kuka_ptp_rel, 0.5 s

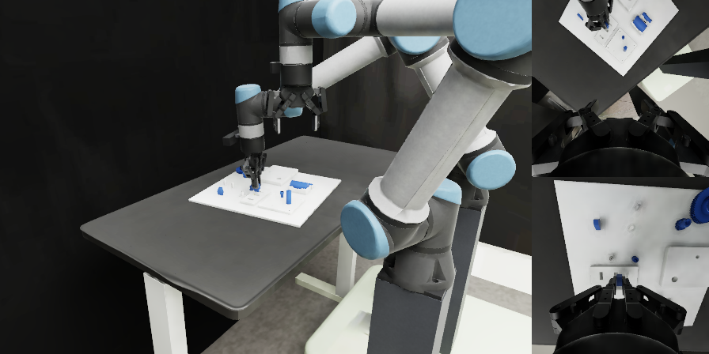R joints -156 -56 88 -118 -92 16, 543 133 58, -5 -7 -100, 15 -99 6, 11. L joints -203 -116 117 -89 -90 19, 326 254 288, -4 1 -100, -67 -74 2, 85. Camera -154 1055 527, 54 -76 -37, -81 -58 0

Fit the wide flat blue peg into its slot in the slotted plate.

R: PTP_REL {A1 0.26, A2 0.16, A3 0.08, A4 -0.23, A5 0.01, A6 0.26}
R: GRIP(0.0)
